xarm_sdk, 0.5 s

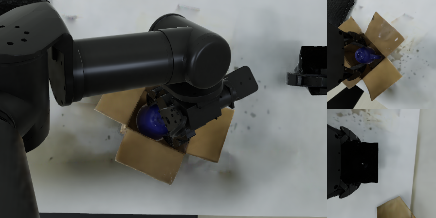R 367 -375 30, 25 4 -97, 13 -99 -1, 95. L 231 -7 83, 0 1 -100, -87 -50 0, 66. Camera 134 212 925, 13 -25 -96, 5 -96 26
right.set_servo_cartesian([366.6, -375.0, 30.4, -179.3, -14.5, 7.1])
right.set_gripper_position(768)
left.set_servo_cartesian([231.0, -6.5, 82.8, -180.0, 0.6, -60.0])
left.set_gripper_position(534)

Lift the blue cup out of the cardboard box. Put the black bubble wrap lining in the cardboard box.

right.set_servo_cartesian([346.8, -311.9, 131.7, -179.8, -15.1, 20.5])
right.set_gripper_position(631)
left.set_servo_cartesian([243.2, 10.2, 203.2, -187.2, -4.0, -56.3])
left.set_gripper_position(383)
